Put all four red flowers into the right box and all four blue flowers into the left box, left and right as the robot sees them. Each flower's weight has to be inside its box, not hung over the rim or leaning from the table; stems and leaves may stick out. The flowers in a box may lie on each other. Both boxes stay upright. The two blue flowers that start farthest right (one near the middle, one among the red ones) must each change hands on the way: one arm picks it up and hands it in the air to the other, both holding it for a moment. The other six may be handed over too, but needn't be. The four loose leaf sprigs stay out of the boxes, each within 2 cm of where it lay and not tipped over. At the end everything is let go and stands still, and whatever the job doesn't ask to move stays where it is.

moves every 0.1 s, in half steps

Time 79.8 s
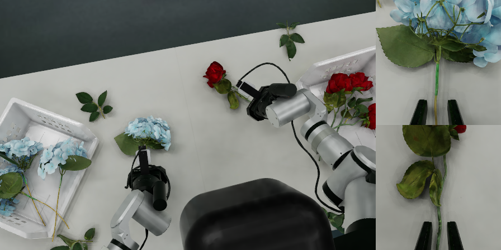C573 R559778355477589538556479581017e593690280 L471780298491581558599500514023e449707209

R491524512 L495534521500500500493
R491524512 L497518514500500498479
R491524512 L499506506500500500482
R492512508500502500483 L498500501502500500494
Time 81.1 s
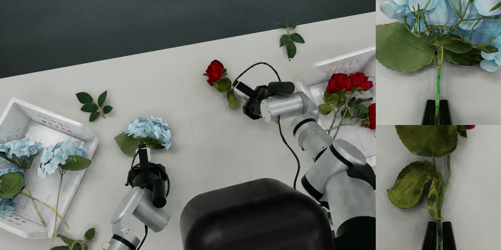C573 R557783358477589539556479580005e584689283 L471783300492581558599500514003e450707212

R502478499 L500476500
R502454499 L500454500
R504434501 L500432502
R502424499 L500422502
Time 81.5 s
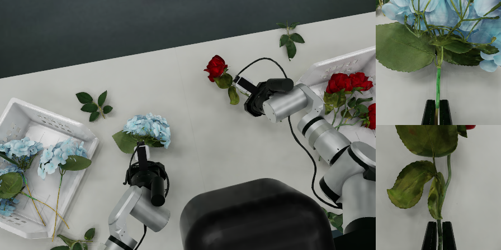C573 R557773358478589539556480580005e594688281 L471773300492581558599500514003e447706210

R502408500 L499408504
R504400501 L500398502
R503416503 L501416502
R503438503 L503436505
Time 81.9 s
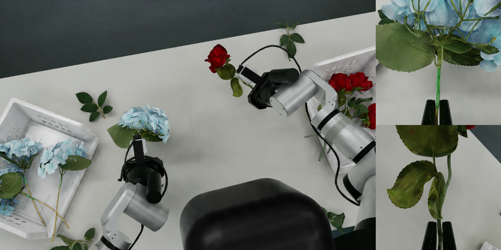C573 R557756358477589539556479580005e604683281 L471756300492581558599500514003e442705210

R502470500 L501468502
R502490500 L499488504
hold
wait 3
R520492487498516500495 L472496489497496505497
